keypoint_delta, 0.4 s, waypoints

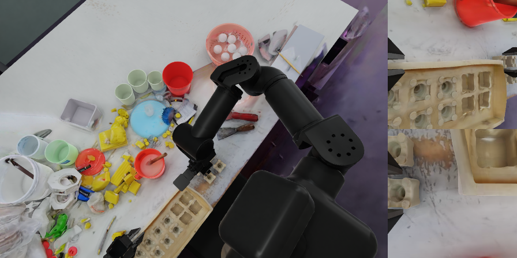R 24 1030 140, -1 100 -2, -73 0 68, 46. L -206 985 -113, 43 77 47, 74 0 -67, 13. Camera 1071, 0 96 29, 100 0 0

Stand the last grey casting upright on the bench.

R512437517495501504501500498 L498468497515501487486501514
